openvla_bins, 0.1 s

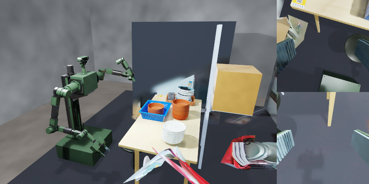R -317 593 1765, 70 71 2, -33 35 -88, 86. L -49 -154 2238, 48 85 23, -6 30 -95, 86. Base. Head 0 10. Camera 888, 0 -94 -34

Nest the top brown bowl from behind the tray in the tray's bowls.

127 129 127 128 129 128 255 127 127 127 133 125 129 255 128 128 128 128 128
